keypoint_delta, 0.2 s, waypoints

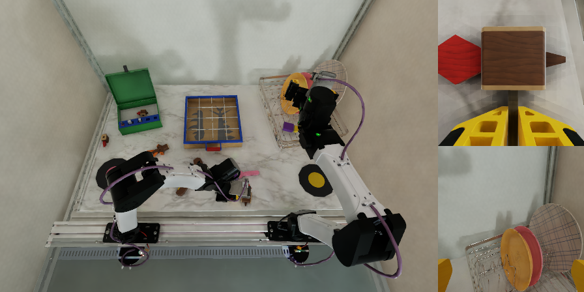R 314 492 517, 30 12 95, 95 5 -31, 93. L 84 839 258, 55 83 -8, -16 1 -99, 7. Camera 854, 2 86 51, 100 -2 0

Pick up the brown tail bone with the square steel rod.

R499501497497500500499496504 L498496498501500507499500493
